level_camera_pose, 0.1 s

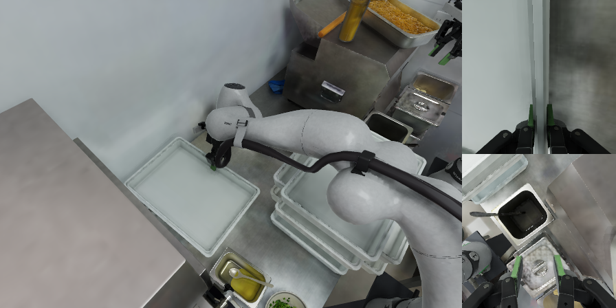R 698 477 738, -25 97 -6, -23 0 97, 45. L -62 821 525, -22 93 -28, 57 36 74, 17. Camera 910, 0 82 58, 100 0 0
R675619434475597494477500597045 L484705381478593472557536574017

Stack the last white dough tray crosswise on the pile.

L485702380479593471558536573000
